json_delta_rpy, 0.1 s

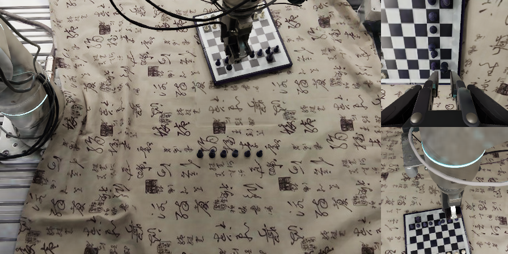R 453 131 71, 0 1 -100, 25 -97 0, 18. Camera 357 -353 836, -1 37 -93, 100 -1 -1

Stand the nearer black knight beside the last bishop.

{"arm": {"position": {"x": -0.6, "y": -0.1, "z": -1.2}}}
